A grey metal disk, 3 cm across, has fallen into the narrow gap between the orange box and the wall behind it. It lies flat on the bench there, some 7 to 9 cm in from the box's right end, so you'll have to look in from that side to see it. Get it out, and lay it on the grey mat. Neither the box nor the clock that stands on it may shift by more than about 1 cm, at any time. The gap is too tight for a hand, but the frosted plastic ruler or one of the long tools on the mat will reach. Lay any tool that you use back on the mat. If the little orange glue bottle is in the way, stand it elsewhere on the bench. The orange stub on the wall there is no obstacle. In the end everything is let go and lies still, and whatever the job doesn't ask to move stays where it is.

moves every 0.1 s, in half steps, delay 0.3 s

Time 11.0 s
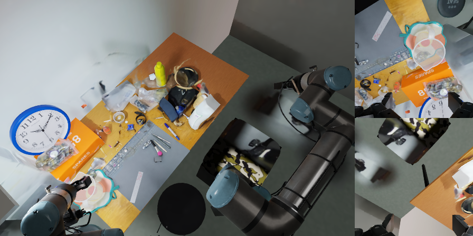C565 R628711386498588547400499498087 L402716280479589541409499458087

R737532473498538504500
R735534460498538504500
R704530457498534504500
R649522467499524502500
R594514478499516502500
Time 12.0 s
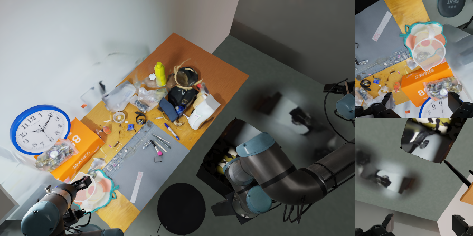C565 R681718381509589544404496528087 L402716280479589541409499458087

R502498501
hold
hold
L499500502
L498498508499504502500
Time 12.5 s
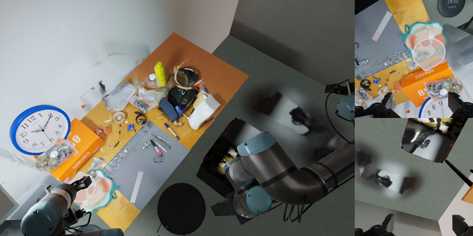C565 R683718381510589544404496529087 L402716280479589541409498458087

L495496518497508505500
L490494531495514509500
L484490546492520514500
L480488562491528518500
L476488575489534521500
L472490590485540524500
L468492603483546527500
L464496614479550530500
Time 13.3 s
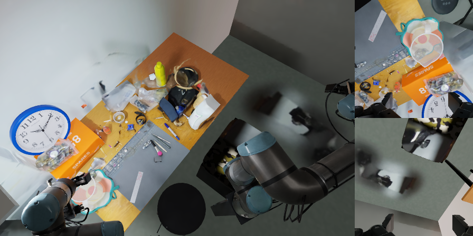C565 R682718381510589544404496528087 L400715286478589540406491467087

L460502626479554532500
L456508637477558535500
L453516647474562536500
L450524657471566537500
L448534665469570538500
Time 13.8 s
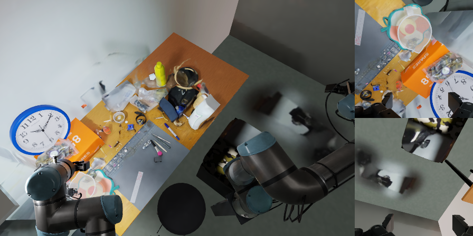C565 R682718381510589544404496528087 L395715303475589537403475494087

L445544670469572538500
L443556674466574538500
L442568676466576538500
L441580677463576539500
L442592676461578538500
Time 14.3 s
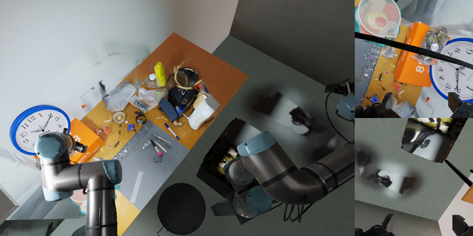C565 R682718381510589544404496528087 L387720327470589533415459532087

L441604673460578537500
L443614669459576535500
L443624665459576535500
L444632656460574533500
L446638648458572532500
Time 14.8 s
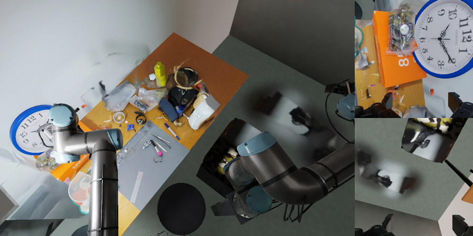C565 R682718381510589544404496528087 L379733353464589528444455570087

L449642638459570530500
L450646627460568528500
L453646618461566527500
L457646606462562525500
L460642596465558522500
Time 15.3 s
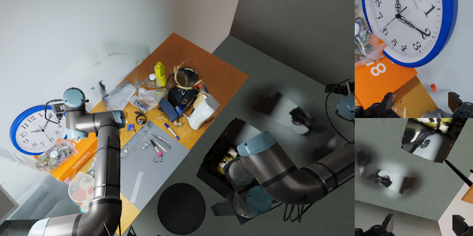C565 R682718381510589544404496528087 L371753376459588524482467593087

L464634585466554521500
L468626573470548518500
L471614562471542516500
L475602550475536514500
L478586541480530512500
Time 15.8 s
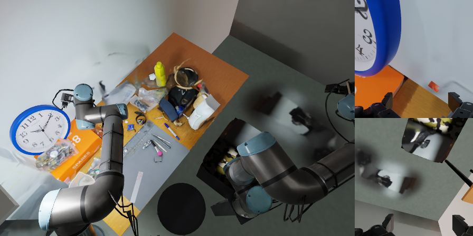C565 R682718381510589544404496528087 L365774390456587520515485598087

L483568532484524509500
L488550523490518506500
L491532516494512503500
L495518509496506503500
L497508505
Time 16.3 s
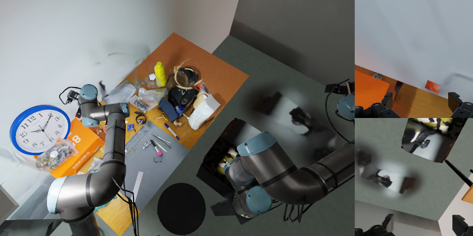C565 R682718381510589544404496528087 L362787397454587518531497595087

L498504504
hold
hold
hold
hold
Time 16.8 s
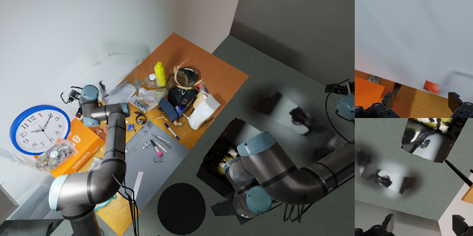C565 R682718381510589544404496528087 L361790398453586517535500594087

hold
L518502501
L564512503499502502500
L634524504496504503500
L718536496496506507500
L797546484496508512500
L753538481496506512500
L795542458499508515500
L718530462500506513500
L765536433502510517500
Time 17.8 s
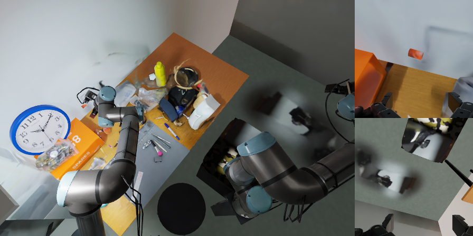C565 R682718381510589544404496528087 L389795398451585517537503593087

L701526442502508513500
L750532410506514519500
L692522426506510514500
L734526389510516519500
L756526356515520524500
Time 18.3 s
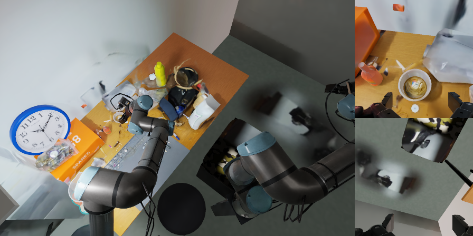C565 R682718381510589544404496528087 L425801391445581519541506591087

L709520376512518520500
L716520350518522521500
L703516337521524520500
L655510367518520517500
L645508360521522516500
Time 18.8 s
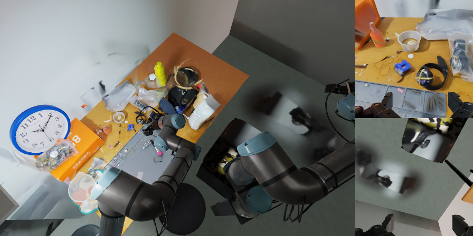C565 R682718381510589544404496528087 L460805374439574528548507587087

L624504367522522514500
L607502376521522511500
L581500400518518509500
L553500431513514505500
L529498459508508502500
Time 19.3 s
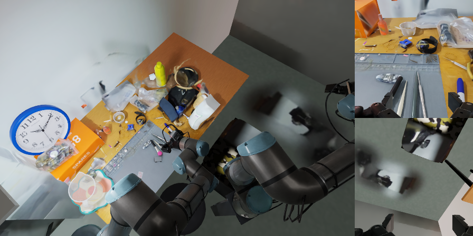C565 R682718381510589544404496528087 L484807353436564543557503582087

L514498478504504500500
L506498489
L503498495
hold
hold
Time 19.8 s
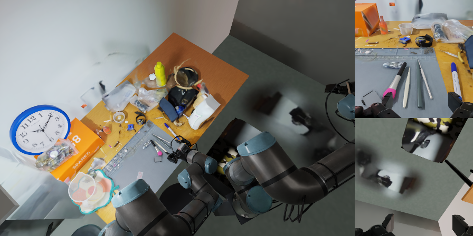C565 R682718381510589544404496528087 L490807344438560549562500578087

hold
hold
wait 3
L495506504499500502460
L493512510500500500460
L489518512500500500460
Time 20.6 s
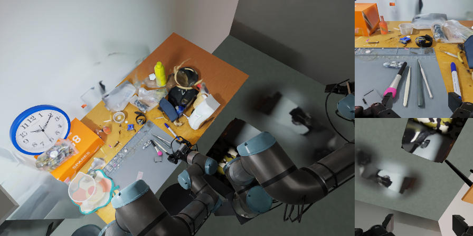C565 R682718381510589544404496528087 L491806344438560550562499578087

L488522514
L489520512500500500460
L490520510499500502460
L490520510499500502471
L491520509499500502474
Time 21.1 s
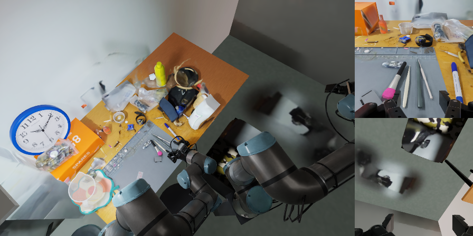C565 R682718381510589544404496528087 L489808345438561550562499578050

L493518510500500500479
L495516509500500500491
L496516507
L497516505
L498514504
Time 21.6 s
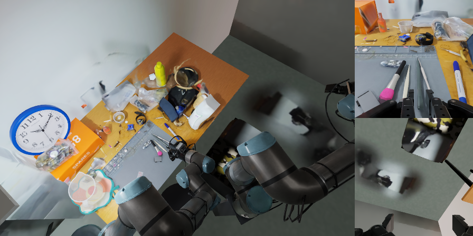C565 R682718381510589544404496528087 L488811347438561549562500579021

L498514504
L498514504
L498512504
L499510502
L499510502
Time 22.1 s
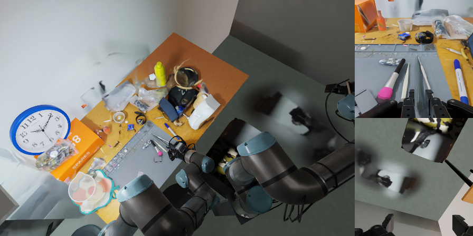C565 R682718381510589544404496528087 L488813347438561549562499579021

L499510502
L499510502
L499510502
L500510500
L500510500
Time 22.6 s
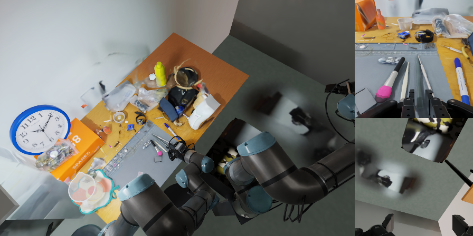C565 R682718381510589544404496528087 L487814347438561549562499579021

L500510500
L500510500
L500510500
L500508500
L500508500
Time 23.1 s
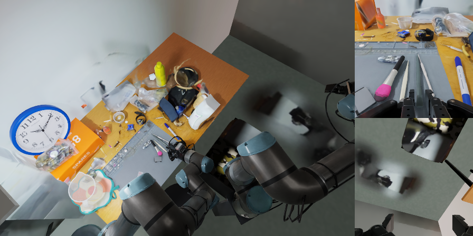C565 R682718381510589544404496528087 L487816347438561549562499579021

L500506500
L500504500
hold
hold
hold
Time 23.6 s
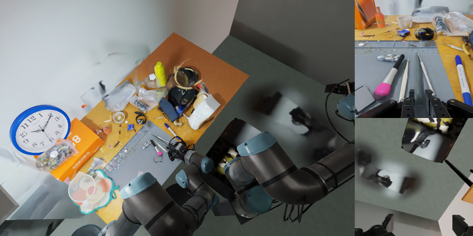C565 R682718381510589544404496528087 L487817347438561549562500579021

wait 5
L500500500
L500500500500500500479
L500500500500500500479
L500500500500500500479
hold
L500500500500500500488
L500500500500500500489
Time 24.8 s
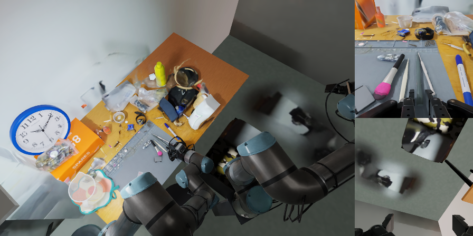C565 R682718381510589544404496528087 L487817347438560549562500579011

L500500500500500500489
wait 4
L500488500
L500476500
L500464500
L500456500
L500452500
L500450500
L500448500
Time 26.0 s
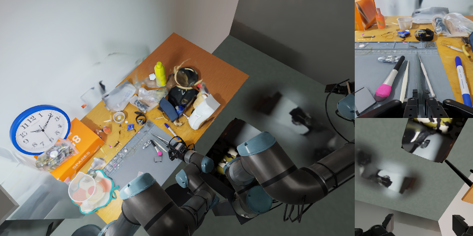C565 R682718381510589544404496528087 L487814347438560549562500579011

L500448500
L500458500
L500470500
L500482500
L500490500
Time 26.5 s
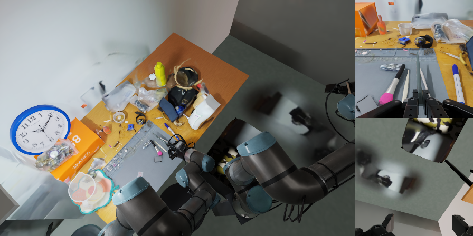C565 R682718381510589544404496528087 L487807347438560549562500579011

L500494500
hold
hold
hold
hold
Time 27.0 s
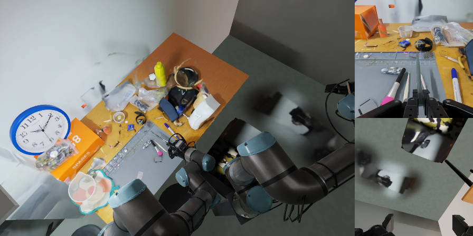C565 R682718381510589544404496528087 L487805347438560549562500579011

hold
L498500504
L496500512504494497490
L491496525509488496490
L485494542515480492490
L476492557522470489490
L467490575527462487490
L455486592534454484490
L443484606539446482490
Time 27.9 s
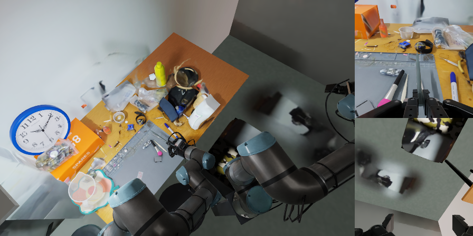C565 R682718381510589544404496528087 L486804351436560549557495582011

L428482618545440479490
L413480628550434479490
L398478636555428477490
L380476640561424478490
L363476642565422480490
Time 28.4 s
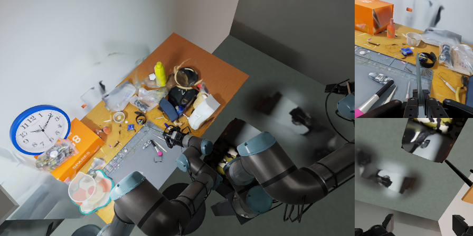C565 R682718381510589544404496528087 L479801366430557542533473591011

L345476641569420482490
L327476636572418484490
L312474631573418487490
L299474621575418488490
L288476609575420490490
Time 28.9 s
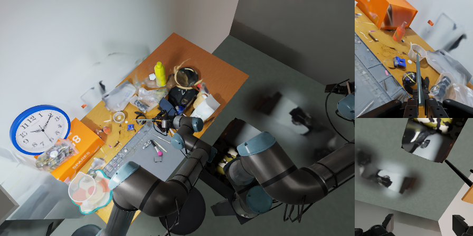C565 R682718381510589544404496528087 L460797387421553530493442581011

L279476595576422493490
L275478581574424497490
L274480567573426498490
L274480554570430501490
L280482539566434504490
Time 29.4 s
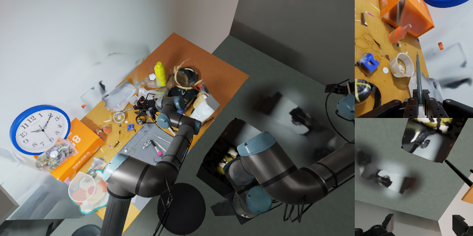C565 R682718381510589544404496528087 L429793405414549516461419543011

L289484525562438506490
L304486515558444506490
L320488506553450508490
L342492499546456507490
L364494495537464506490
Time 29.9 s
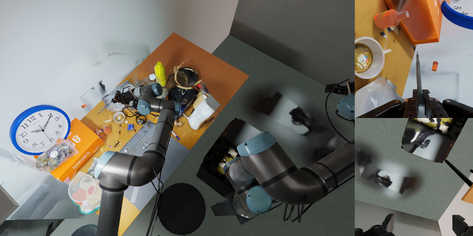C565 R682718381510589544404496528087 L397789412411545501455411497011

L393496492530470507490
L422498492520480504490
L451500494514486503490
L471502496508492502490
L483504498
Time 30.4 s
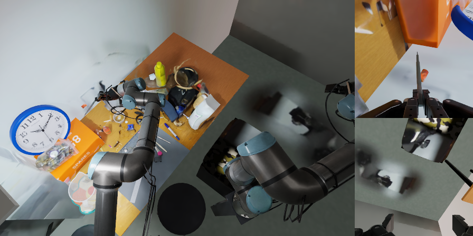C565 R682718381510589544404496528087 L376787412410543493461413470011

L491506500
L494506499
L496506498
L498504499
hold
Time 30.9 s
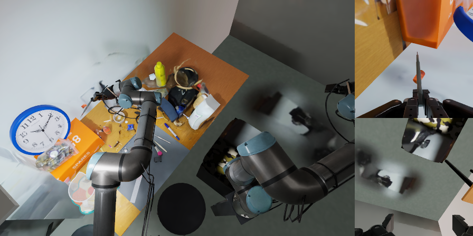C565 R682718381510589544404496528087 L373787411410542491463414465011

hold
hold
hold
hold
L490502493499500497490
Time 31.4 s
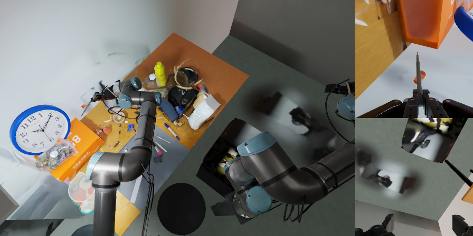C565 R682718381510589544404496528087 L372788411410542491463414465011

L482506486
L473508479498498495490
L467508473498498495490
L465508472499496493490
L463508471499496493490
L463508471499496493490
L461508470499498493490
L470506475498498495490
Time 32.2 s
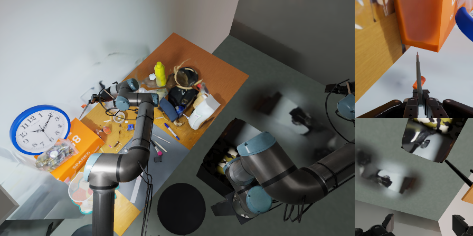C565 R682718381510589544404496528087 L368790408411544489461414466011

L470506475
L471508473497498496490
L470508471
L469510470498498495490
L468510467
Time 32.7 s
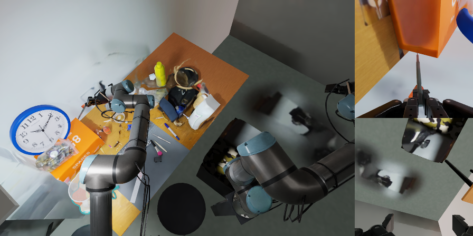C565 R682718381510589544404496528087 L363791404412547488459415466011

L468512467498500495490
L466512466497500494490
L466512466496500495490
L473508474
L474508472
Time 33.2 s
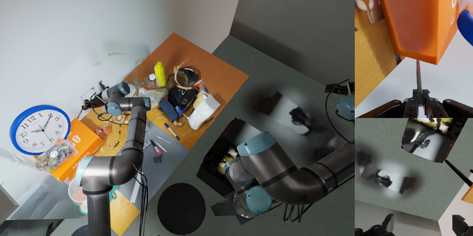C565 R682718381510589544404496528087 L358794399414548487458416467011

L474510472
L473512470499498497490
L473514470
L475514471
L476512473
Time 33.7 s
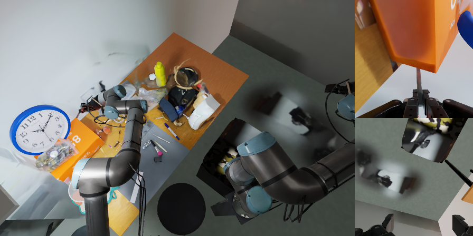C565 R682718381510589544404496528087 L354796395414549486457416469011

L480514478
L483514482
L487516486
L491516491
L495516493501498498490
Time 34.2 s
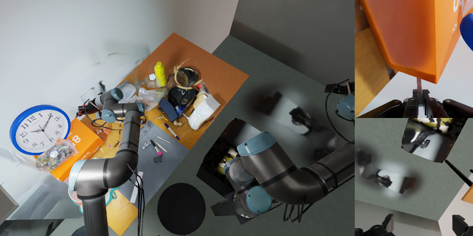C565 R682718381510589544404496528087 L350798391415550485456416468011

L496518495
L499516497504498497490
L500514500509498496490
L503506504514498496490
L506500506519496494490
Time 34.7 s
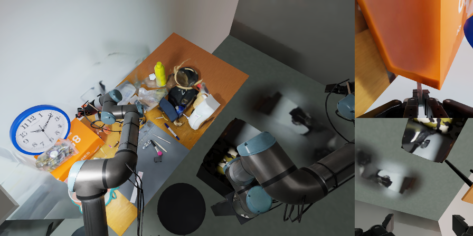C565 R682718381510589544404496528087 L349801390415551485456416468011

L510490507522494496490
L510484510525492495490
L514484512522492498490
L515486515521492500490
L517490518515492501490
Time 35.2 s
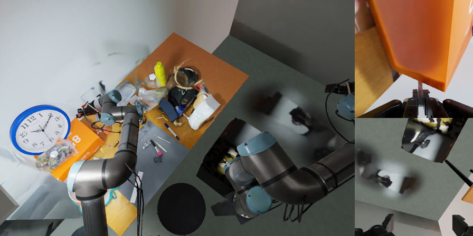C565 R682718381510589544404496528087 L350801390416553487455420460011

L518492521512492504490
L520494522509494505490
L518500521506494506490
L518500521506496506490
L520502522504496505490
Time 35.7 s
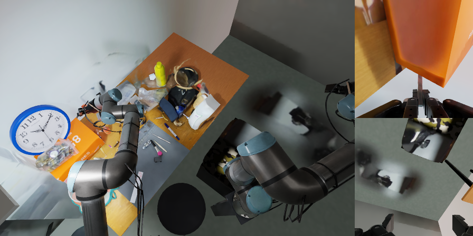C565 R682718381510589544404496528087 L352799393417554488457424452011

L520502522
L520502522
L520502522
L520502522
L521502520
